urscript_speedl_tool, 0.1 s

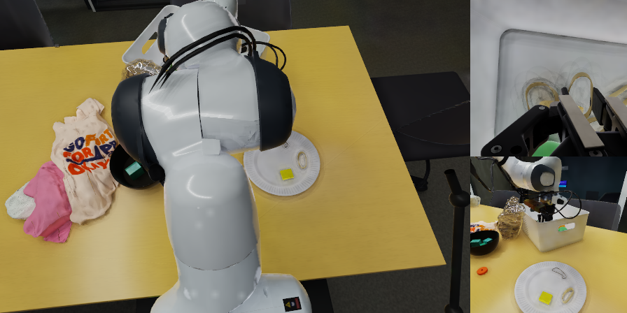R -68 768 640, -10 99 -6, -95 -8 30, 28. Camera 820, 0 88 47, 100 0 0

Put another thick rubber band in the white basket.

speedl(in_tool([0.001, 0.001, -0.005, 0.05, -0.01, 0.00]), a=5)
rq_move(123)
